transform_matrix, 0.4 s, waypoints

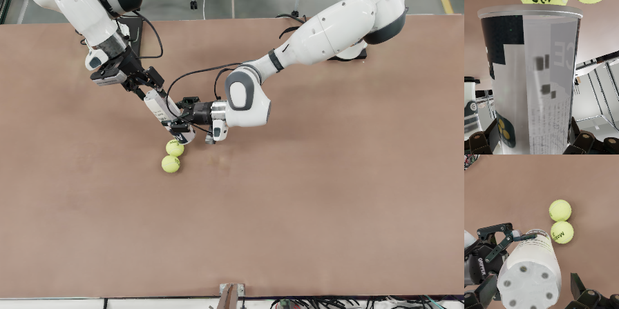R 390 -228 262, 31 37 -87, -21 -87 -45, 85. L 416 -202 196, -14 -96 -26, 95 -20 25, 75. Camera 864 34 1031, -34 -2 -94, 1 100 -2
right matrix: 0.927 -0.207 0.312 0.390 -0.320 -0.870 0.374 -0.228 0.195 -0.447 -0.873 0.262; gripper: 0.085
left matrix: 0.294 0.946 -0.136 0.416 0.208 -0.202 -0.957 -0.202 -0.933 0.253 -0.256 0.196; gripper: 0.075

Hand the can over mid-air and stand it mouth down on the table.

right matrix: 0.926 -0.177 0.334 0.396 -0.307 -0.868 0.391 -0.216 0.220 -0.465 -0.858 0.249
left matrix: 0.298 0.945 -0.136 0.417 0.208 -0.203 -0.957 -0.202 -0.932 0.257 -0.257 0.196; gripper: 0.035
